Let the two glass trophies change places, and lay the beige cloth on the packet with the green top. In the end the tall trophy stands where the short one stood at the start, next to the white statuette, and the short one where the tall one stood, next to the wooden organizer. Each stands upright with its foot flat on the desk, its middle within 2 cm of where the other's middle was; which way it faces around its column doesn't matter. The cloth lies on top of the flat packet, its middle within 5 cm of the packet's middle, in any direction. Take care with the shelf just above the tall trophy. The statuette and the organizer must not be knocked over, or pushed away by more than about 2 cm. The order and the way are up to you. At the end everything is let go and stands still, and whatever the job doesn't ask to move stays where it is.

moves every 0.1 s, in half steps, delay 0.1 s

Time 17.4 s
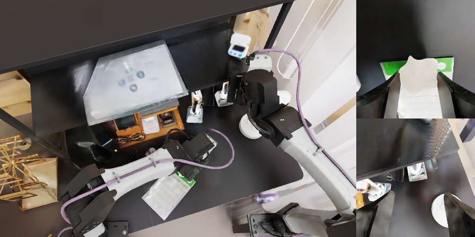C564 R548658358501543590600501498065 L501718298520594527568506427046

R494602542533500503500 L449486443512498482490
R490592554542500506500 L468510461511496484490
R484580567550500508500 L475530469508496487490
R486558566546502508500 L491536482510496486490
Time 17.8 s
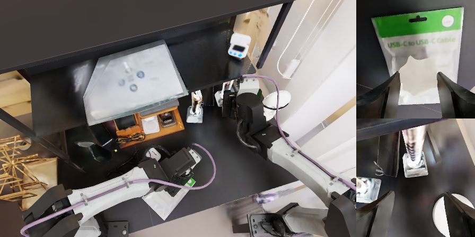C564 R548682360501537593600498500065 L489720287523593527568505427046

R491534556543502511500 L502536492512496485490
R494486547538504511500 L514514503512496482490
R498464534531504511500 L523494509512496482490
R502464522520504509500 L521488510512496485490
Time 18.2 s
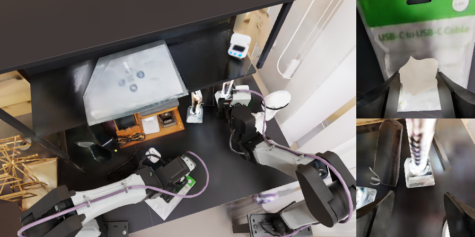C564 R546692366499522597600500501065 L487727285523593528568505426046

R506482513510504505500 L516488506510496489490
R508496509506504501500 L512490504508496490490
R509500506 L509490503508496490490
R508504505 L508490502507496493490
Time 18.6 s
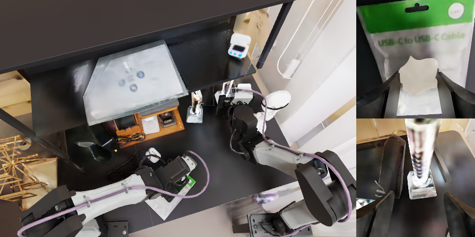C564 R546688367499517598600502501065 L488727285525592529568504427046

R506510501 L507490503506496494490
R503510501 L506492506505498497490
R502508499 L500496504
R500504500
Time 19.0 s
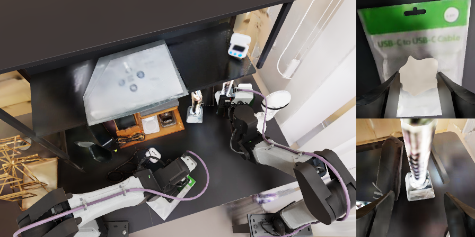C564 R547689367500517599600502500065 L489726285528591532569504428046

hold
hold
hold
L499500498500500500521
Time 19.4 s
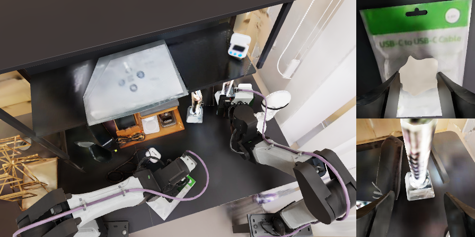C564 R547689367500517599600502500065 L489726286528591532569505428046

L499500498500500500521
L500500500500500500519
hold
hold
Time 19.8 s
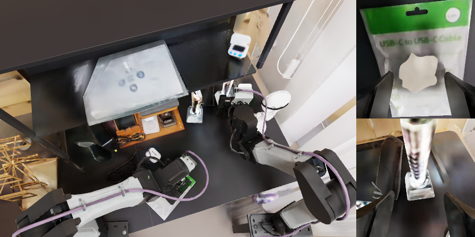C564 R547689367500517599600502499065 L489726286528591532569505428066

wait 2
L501476502
L501454502
L510420522502498499500
L519396545505496497500
L522412560519484492500
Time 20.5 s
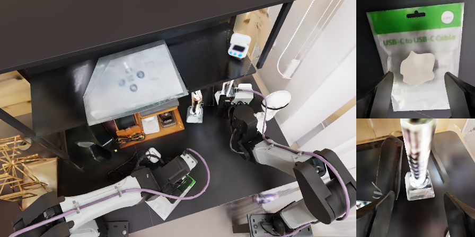C564 R547689367500517599600502499065 L491719287530589534570504428066

L511440565531474489500
L509466577540466488500
L527466601547462481500
L539464620553460475500
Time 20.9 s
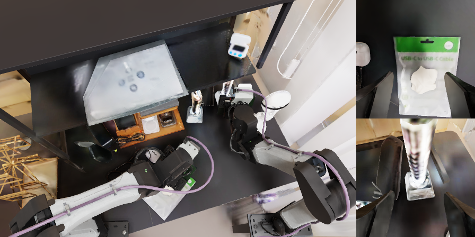C564 R547689367500517599600502499065 L495710297530581550577510437066

L546464630555458474500
R500500519507500500500 L548470633555458474500
R499500539514500500500 L549470635555456474500
R498494563527500501500 L550460639557456470500
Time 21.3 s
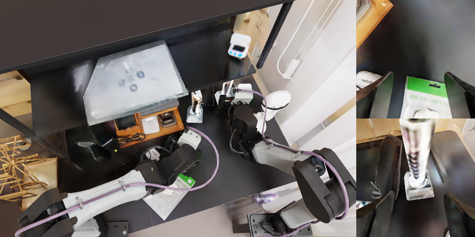C564 R547691368501518598600501499065 L502707314528563573587515454066

R491472582540498503500 L550448644559454466500
R485446591549496506500 L550436644561456465500
R481430588553494509500 L551426641562458463500
R480426575551492510500 L539432620554464470500
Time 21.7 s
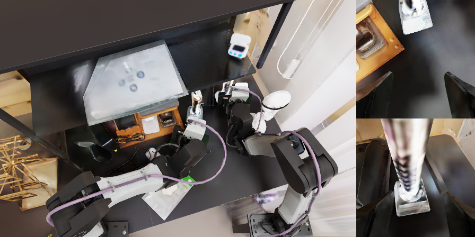C564 R549697378504510599600498496065 L510706332518541590596513475066

R480430565548492507500 L528440599546470475500
R482438542538492507500 L515452567532480484500
R483446525527492504500 L506462546522486490500
R485450517518492502500 L501474531514490496500
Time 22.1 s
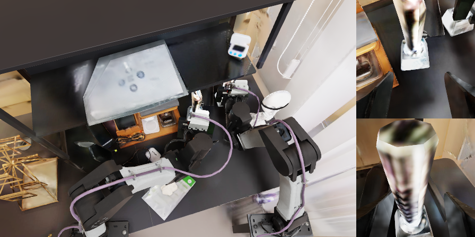C564 R549694386504494600600501496065 L515700344511522597599506488066

R484458513514492503500 L500484526509494499500
R483466511511492502500 L501492523506494501500
R485466510511492502500 L501496523506496501500
R487472509509494503500 L500498519
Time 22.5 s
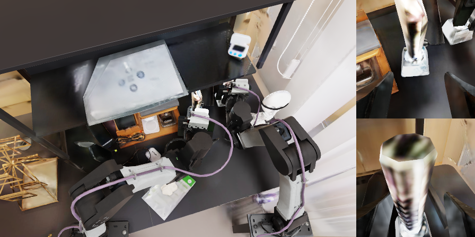C564 R548691387503490599600501497065 L516698345509518598599504491066

R491482504506496501500 L498502511
R496492500 L500500504
hold
hold
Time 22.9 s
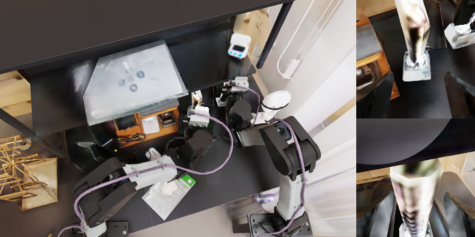C564 R547688388501487599600502499065 L515697347507517598600505492066

hold
hold
hold
R496500498500500500460
R492500498500500500460
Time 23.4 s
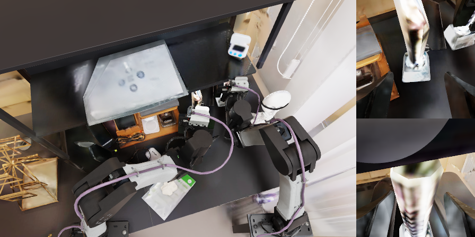C564 R547688388501487599600502500058 L515697348507516598600505492066

R492498498500500500460
R497500499501502502462
R500500500501502502462
R500500500501502502462
